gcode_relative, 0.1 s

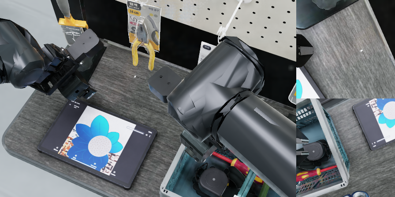R 489 -86 189, 12 0 -99, 93 -35 12, 13. L 583 253 48, 41 -20 -89, -46 -89 -1, 0. Camera 121 -151 943, 48 25 -84, 45 -89 0

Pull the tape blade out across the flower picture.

T1 G91 G1 X2.8 Y-0.9 Z-5.6 A-1.3 B2.5 C3.0 S42.6
